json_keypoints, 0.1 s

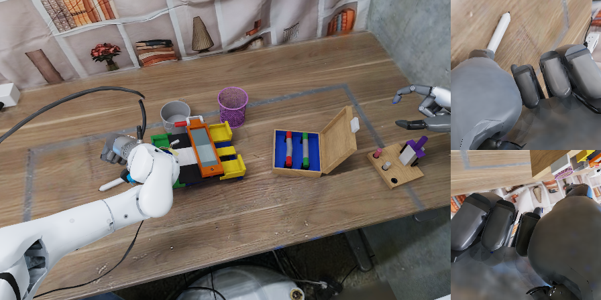R 454 -455 232, 34 73 -59, -94 29 -18, 47, tips -39 -141 230, -34 -195 230, -10 -145 131, 11 -149 125, 27 -153 115. L 591 223 57, -1 48 -88, 97 22 11, 36, tips -30 142 236, -29 186 236, -4 146 139, 19 148 135, 33 153 123. Camera 48 86 875, 53 -15 -83, -27 -96 0
{"right": {"points": [412.8, -542.6, 302.9, 485.2, -464.9, 237.8, 422.4, -445.5, 225.5], "thumb": [-38.5, -141.2, 229.6], "index": [-33.5, -194.9, 229.8], "middle": [-9.7, -144.7, 131.2], "ring": [10.7, -148.9, 125.2], "little": [27.3, -152.6, 114.7]}, "left": {"points": [591.6, 165.2, 162.2, 618.3, 229.1, 60.2, 563.8, 217.0, 53.9], "thumb": [-30.0, 142.2, 235.9], "index": [-29.2, 186.5, 235.6], "middle": [-3.8, 145.9, 139.3], "ring": [18.6, 147.9, 135.1], "little": [32.7, 152.7, 122.8]}}

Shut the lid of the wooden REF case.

{"right": {"points": [413.9, -537.3, 288.9, 491.7, -454.5, 237.0, 427.8, -430.4, 225.8], "thumb": [-38.3, -142.0, 229.4], "little": [27.2, -152.8, 114.6]}, "left": {"points": [591.8, 164.2, 160.3, 619.2, 228.5, 58.5, 562.7, 216.1, 52.1], "thumb": [-29.6, 143.1, 235.6], "index": [-29.2, 186.3, 235.6], "ring": [18.6, 147.8, 135.2]}}
